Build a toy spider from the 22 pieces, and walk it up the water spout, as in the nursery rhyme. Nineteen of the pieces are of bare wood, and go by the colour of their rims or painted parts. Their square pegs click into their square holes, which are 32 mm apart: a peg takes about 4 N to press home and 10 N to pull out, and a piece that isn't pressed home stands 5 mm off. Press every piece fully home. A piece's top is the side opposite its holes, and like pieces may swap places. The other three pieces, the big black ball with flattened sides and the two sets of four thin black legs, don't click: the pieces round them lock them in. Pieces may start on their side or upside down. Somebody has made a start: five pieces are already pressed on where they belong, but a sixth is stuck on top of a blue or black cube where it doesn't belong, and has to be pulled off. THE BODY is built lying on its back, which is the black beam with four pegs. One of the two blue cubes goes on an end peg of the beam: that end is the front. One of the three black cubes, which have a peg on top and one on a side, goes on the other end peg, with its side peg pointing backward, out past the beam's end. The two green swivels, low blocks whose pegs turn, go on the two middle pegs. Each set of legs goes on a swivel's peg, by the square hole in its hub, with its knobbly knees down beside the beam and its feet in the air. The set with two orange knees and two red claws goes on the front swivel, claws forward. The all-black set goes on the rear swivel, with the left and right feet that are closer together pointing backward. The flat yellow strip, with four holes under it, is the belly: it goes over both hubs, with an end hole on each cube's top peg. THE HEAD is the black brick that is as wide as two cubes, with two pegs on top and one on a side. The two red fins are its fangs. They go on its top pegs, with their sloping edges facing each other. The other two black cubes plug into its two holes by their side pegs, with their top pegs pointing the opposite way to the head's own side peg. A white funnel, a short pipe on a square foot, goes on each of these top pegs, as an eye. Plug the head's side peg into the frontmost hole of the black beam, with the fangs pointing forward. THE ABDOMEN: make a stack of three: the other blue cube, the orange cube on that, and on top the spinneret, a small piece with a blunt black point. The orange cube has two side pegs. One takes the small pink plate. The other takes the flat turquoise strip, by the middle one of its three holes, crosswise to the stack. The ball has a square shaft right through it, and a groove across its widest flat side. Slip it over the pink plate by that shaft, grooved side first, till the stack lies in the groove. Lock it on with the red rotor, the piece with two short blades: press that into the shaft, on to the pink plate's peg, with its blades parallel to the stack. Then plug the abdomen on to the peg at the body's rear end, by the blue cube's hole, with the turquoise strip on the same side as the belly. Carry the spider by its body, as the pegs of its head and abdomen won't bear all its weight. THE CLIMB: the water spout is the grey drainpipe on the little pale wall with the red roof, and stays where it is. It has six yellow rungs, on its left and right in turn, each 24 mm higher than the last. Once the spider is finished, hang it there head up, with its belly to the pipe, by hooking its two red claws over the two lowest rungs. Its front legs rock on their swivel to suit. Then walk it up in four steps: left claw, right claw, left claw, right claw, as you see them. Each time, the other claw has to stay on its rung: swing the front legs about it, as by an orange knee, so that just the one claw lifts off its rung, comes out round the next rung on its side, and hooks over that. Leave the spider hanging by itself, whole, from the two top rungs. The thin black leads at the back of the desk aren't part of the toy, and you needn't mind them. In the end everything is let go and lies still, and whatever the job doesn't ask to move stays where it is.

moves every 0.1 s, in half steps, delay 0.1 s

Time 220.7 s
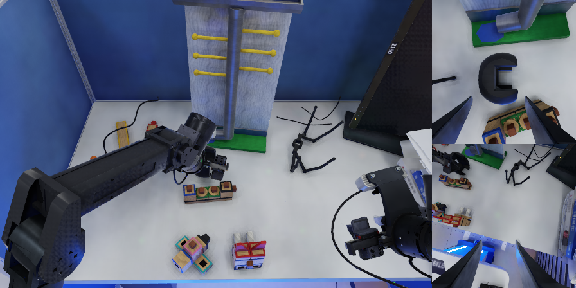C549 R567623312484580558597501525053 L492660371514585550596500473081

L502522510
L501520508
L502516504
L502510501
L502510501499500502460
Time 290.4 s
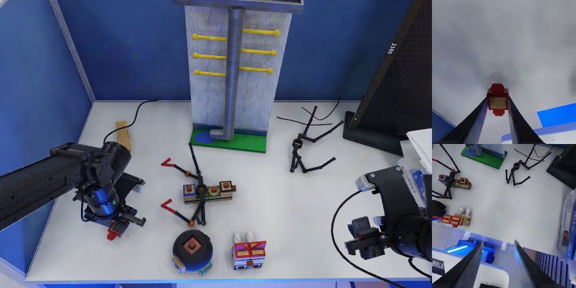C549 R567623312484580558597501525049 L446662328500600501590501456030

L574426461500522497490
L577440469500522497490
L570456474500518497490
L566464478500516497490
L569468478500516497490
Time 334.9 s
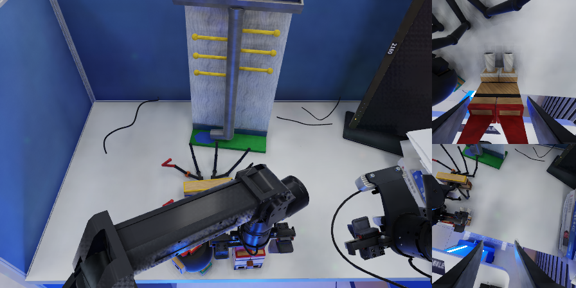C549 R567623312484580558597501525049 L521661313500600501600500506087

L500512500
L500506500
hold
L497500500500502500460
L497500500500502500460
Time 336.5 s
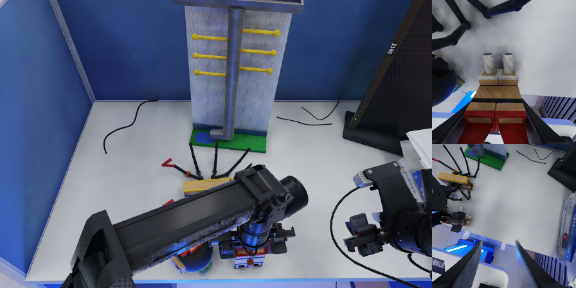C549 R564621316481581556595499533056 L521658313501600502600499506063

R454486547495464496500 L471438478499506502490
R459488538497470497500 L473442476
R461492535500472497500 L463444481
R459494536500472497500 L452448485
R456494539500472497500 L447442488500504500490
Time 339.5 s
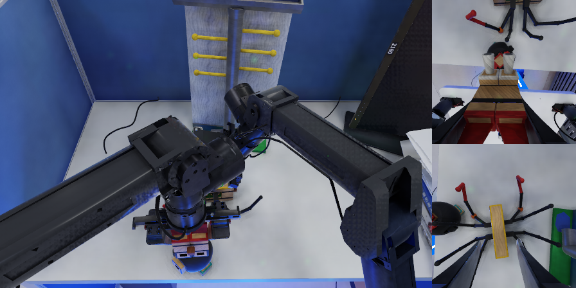C549 R498648356448586501501500600057 L491630308501600502600499505063

R463526491499482504500
R477510496499490504500
R483508496500494503500
R484510494499494502500
R482514493499494502500
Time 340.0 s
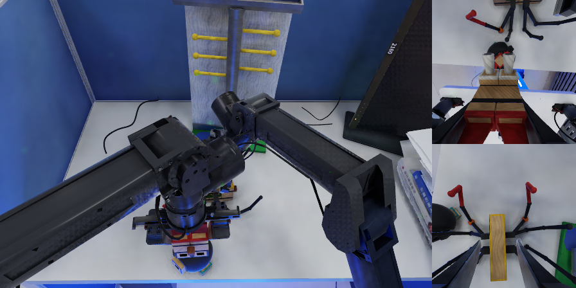C549 R493653356448585497493500600057 L491630308501600502600499505063

R485512493
R485508493500496503500
R487510494
R487512494497496503500
R488510492
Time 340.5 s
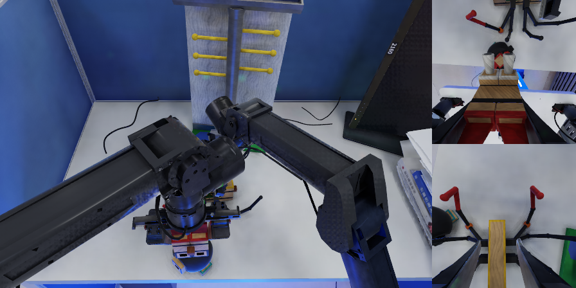C549 R491656355448585496491499600057 L491630308501600502600499505063

R491504492
R492496493
R495496493
R495496493
R495496493
R495498493
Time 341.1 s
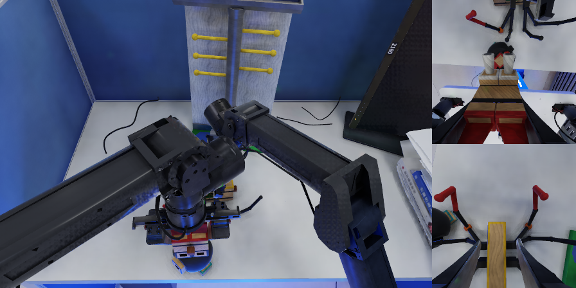C549 R490657355448585495491500600057 L491630308501600502600499505063

R497498495
R498498496
hold
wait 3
R493512499
R486522498
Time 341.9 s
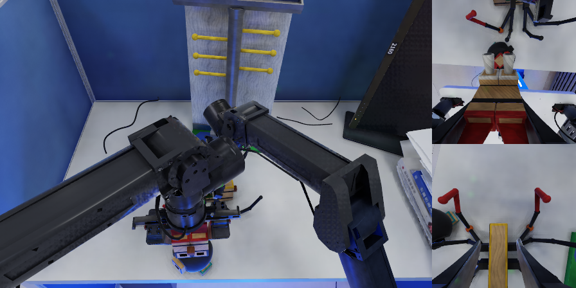C549 R490658354447585494490501600057 L491630308501600502600499505063

R487520500
R489522501
R492520503
R490522502
R493522502
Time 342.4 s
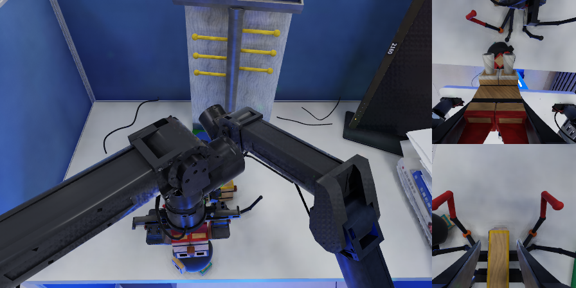C549 R487661353446584494489500599057 L491630308501600502600499505063

R496516502
R496514502
R495516503
R495520503
R497516503
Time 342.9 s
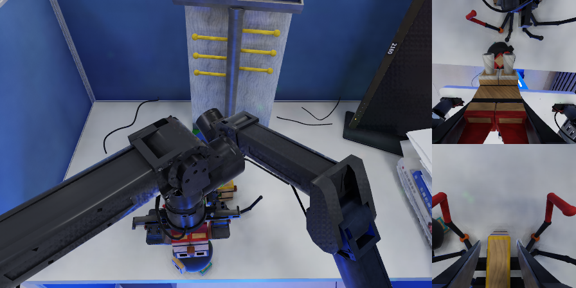C549 R485663353446584494489500599057 L491630308501600502600499505063

R500510503
R502506504500502497460
R502506504500502497460
R502506504500502497460
R503506503500502497470
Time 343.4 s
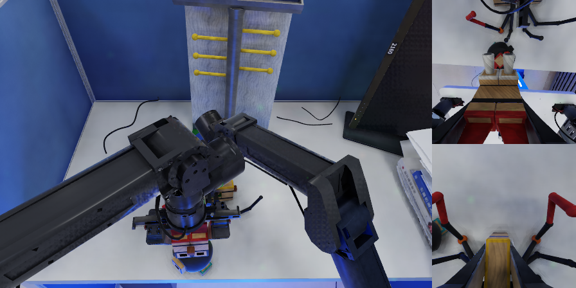C549 R485664353446584494489500599031 L491630308501600502600499505063

R503506503500502497470
R503506503501500498470
R503506503
R502506501
R502504501
R503504503
R502504501
R502504501
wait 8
R502480501 L499496504495486493490
R502458501 L498494509493472486490
R515436507498510506490 L498492511492466482490
R524418512496516517490 L499486510492466482490
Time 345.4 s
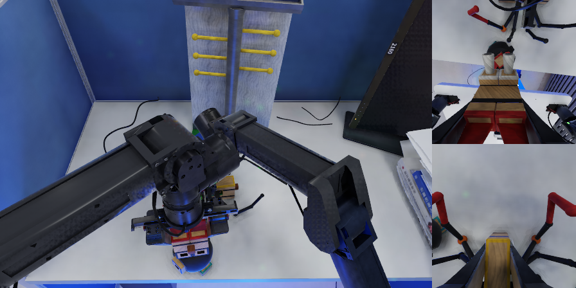C549 R486663354449586495490500600031 L491630309504600499599496515063

R521418513494516522490 L502486507493472483490
R522412514495516524490 L502488504492474485490
R522412508493516526490 L502488507492474485490
R523408507494518529490 L502488507492474485490
R526404507495518530490 L502486507493474483490
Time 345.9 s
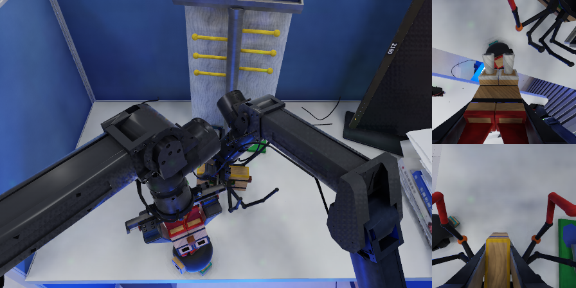C549 R494650358440580500506504600031 L490629312514599496592488536063

R527404505495518530490 L502484507493474483490
R527402502495516530490 L502482507492474485490
R511428499497508521490 L503488503494484489490
R514428496499508523490 L502488504495484488490
R523420491496510526490 L503484505492480485490
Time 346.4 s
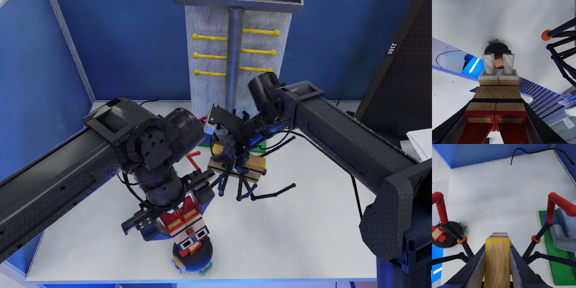C549 R502636361431572508520508598031 L489627314523597495584483552063

R532400493497514531490 L503482508492476482490
R518420497500508524490 L503486505495482488490
R516428490499506526490 L503484505495482488490
R523422483498508527490 L503482505492480485490
R536402483499512531490 L503480508489476482490
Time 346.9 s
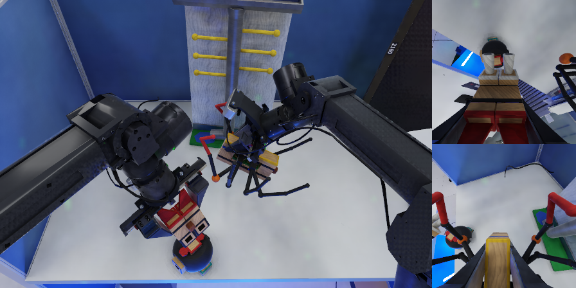C549 R511624360423562514530516594031 L488625316532595494572480566063

R520420489502506525490 L503484505493484486490
R516426482500504524490 L503484505493484486490
R521424473498506527490 L503480505490480484490
R532406469499508531490 L501476508490476481490
R518422479505502525490 L503482505493484486490
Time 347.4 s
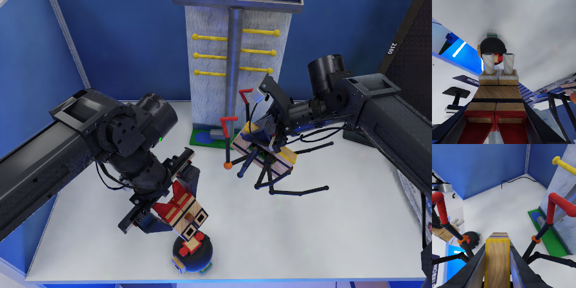C549 R518612358418553522538521590031 L487622318539592494561479577063

R507430464506498524490 L503480505492484485490
R505428449509498526490 L505476507490480481490
R503416444511498528490 L502474510490478481490
R479430445520492523490 L499472510489476480490
R454456437525486517490 L499472510487474478490
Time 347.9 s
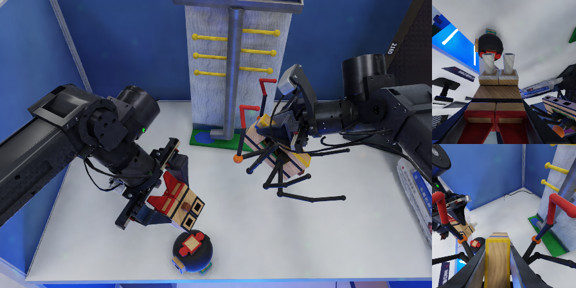C549 R522601351413541528539522589031 L485619321547588496546479586063

R452468445524486512490 L501472508489478480490
R455468448526488512490 L502472510489478480490
R455472445529488512490 L499470510487478478490
R456472446526488512490 L501470508487480478490
R460468445528488514490 L503476503493488483490
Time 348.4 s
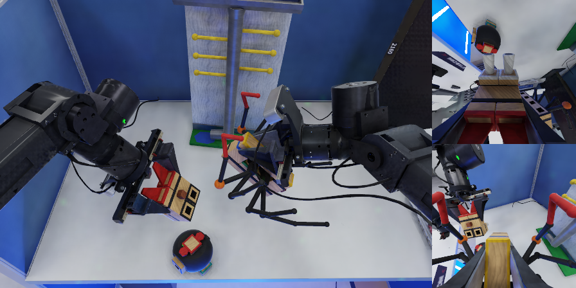C549 R512601337409532527531510595031 L483615324557582498527483595063

R461470438529488515490 L507484498496496489490
R464468440528488516490 L508486497499500492490
R470468445525490517490 L508488497499500492490
R478468449525490517490 L508488497499500492490
R481468452521490515490 L508486497499500492490
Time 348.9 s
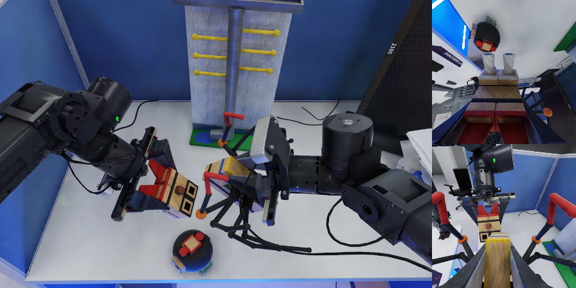C549 R504601324405521525524496597031 L483614324560580499522485596063

R484468460519492514490 L507490498
R490470475514494512490 L503494500
R488476490511496509490
R485482495509496508490
R483486496508496507490
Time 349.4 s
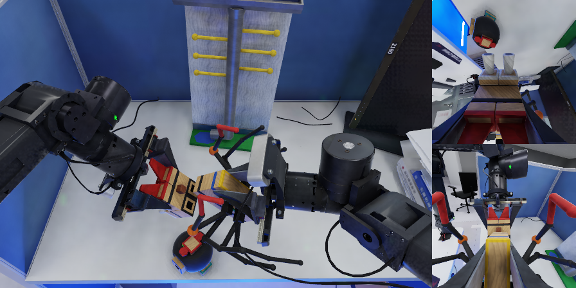C549 R501601318404515523522490597031 L484613324562578499522484596063

R484486497508496507490
R487482497508496507490
R487482497508496507490
R485482495509496508490
R490480496506498508490
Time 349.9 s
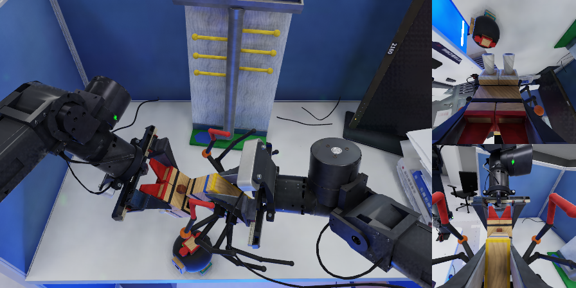C549 R498603319404515523521489597031 L484613324562578499522484596063

R494476498506498508490
R497472497508496507490
R497474495508496507490
R498474493506496505490
R498472493508496507490
R498476496506496505490
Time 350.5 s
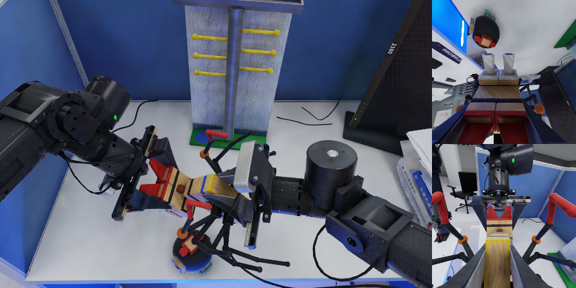C549 R497603319404514523522489597031 L484613324562578499522484596063

R498482496505496504490
R500492497
hold
hold
hold
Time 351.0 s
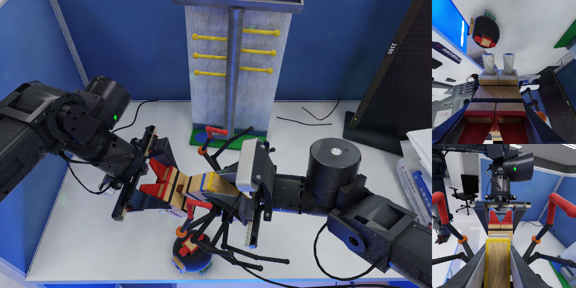C549 R497601318403512522520487597031 L484613324562578499522484596063

hold
L506500500
L513500498
L514500496
L507500498
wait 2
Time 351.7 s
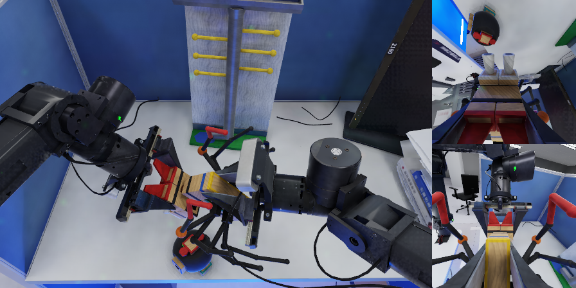C549 R497601318403511521520487597031 L486613324563578499522484596063

hold
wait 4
L502500501
L503498500
hold
L501502498
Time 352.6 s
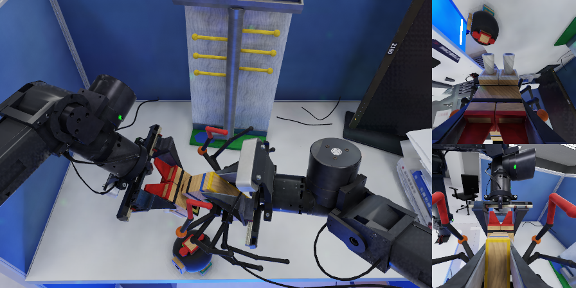C549 R497601318403511521520487597031 L486612324563578499522483596063

L501502498
L503500500
hold
hold
hold
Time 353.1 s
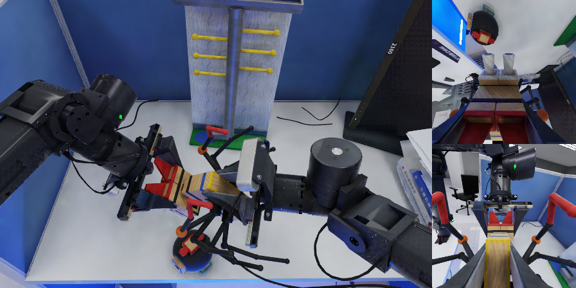C549 R497601318403511522520487597031 L486612324562578500521483596063

L504502498
hold
L501500498
L501498498
L503496497
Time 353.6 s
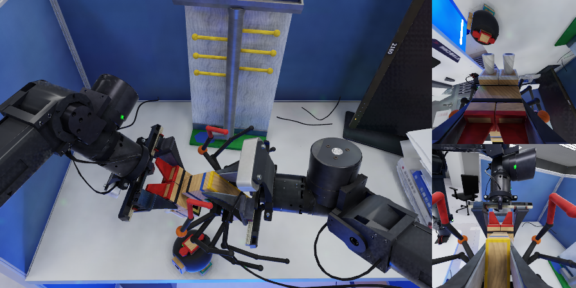C549 R497601318403511522520487597031 L487612324562578499522484596063

L504498498
L504496498
L506494500
L507494498
L504496498
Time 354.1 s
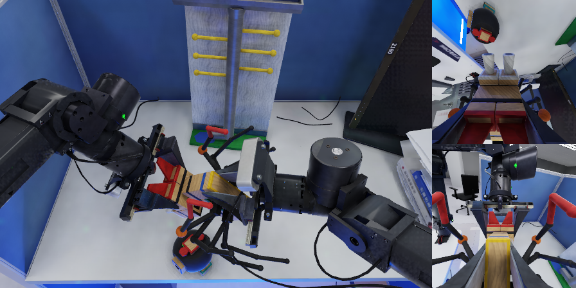C549 R497601318403511521520487597031 L487611323562578499522484596063

L503496500
L503496500
L503496500
L504496498
L503496500
L503498500
L504498498
L503498500
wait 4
R500510500497500497490 L515486495501502496490
R497518500495500496490 L526476491501504490490
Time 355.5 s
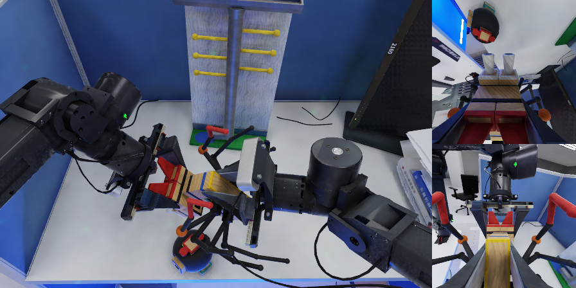C549 R497601318403511522520487597031 L488611323562579499521484596063

R497528500492500493490 L532468488502506486490
R497538500487500491490 L537462485501510480490
R496548499484500488490 L544456483501512474490
R496560499481502486490 L552448479503516469490
R497558497481502486490 L551448478502516467490
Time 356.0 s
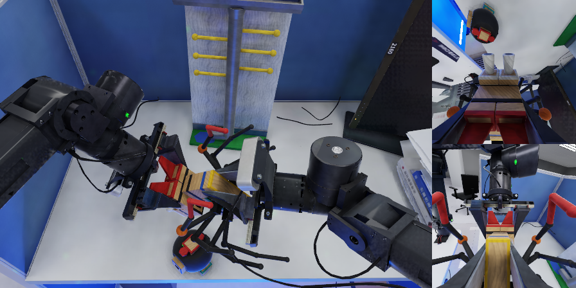C549 R497600318403511521520486597031 L488610323561580501520484597063

R497554497482502487490 L551450478501516469490
R498552496482502487490 L551450478501516469490
R498552496482502487490 L551450478501516469490
R498540496487502491490 L541460483501514474490
R498530496490500494490 L533468486500510479490
R497524497491500495490 L527474487499510483490
R497520497493500496490 L523478488499508486490
R497516497493500496490 L519482490498506487490
R498512499494500498490 L517488493498506490490
R500508497496500499490 L512492495497504492490
R498502496497500500490 L510494495498504493490
R498498496499500502490 L505498497498502496490
R497500497 L505498497
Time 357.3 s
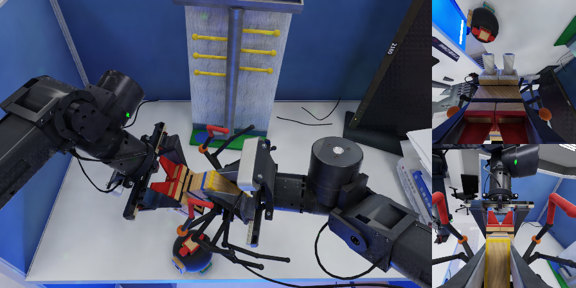C549 R497600318403511522520486597031 L488610323561579500521484597063

L505498497
L505498497
L505498497
L505498497
L505496497
L504496498
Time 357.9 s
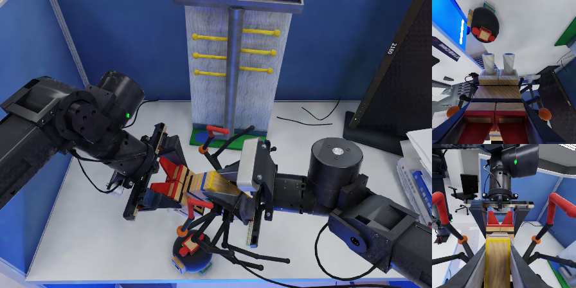C549 R497601318403511522521487597031 L488611323561579500521485597063

L504496498
L505496497
L505496497
L504496498
L504496498
L504496498
R500512500497500497490 L515486495501506493490
R498524499492500493490 L526474491502508486490
R497538500488500490490 L536464486503510481490
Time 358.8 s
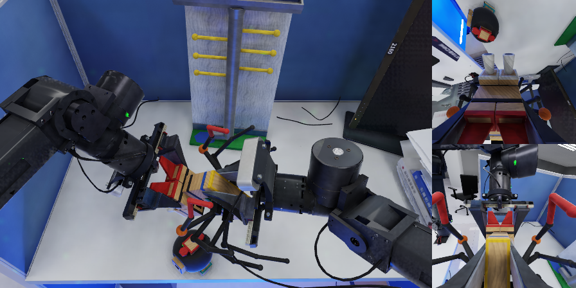C549 R497600318403511522521487597031 L488610323561579500521484597063

R497552500485500487490 L544456483502514476490
R496566499479500485490 L554446478503516469490
R497576497476502482490 L565436474504520461490
R498572496476502482490 L565436474504520461490
R498570496476502482490 L565436474504520461490
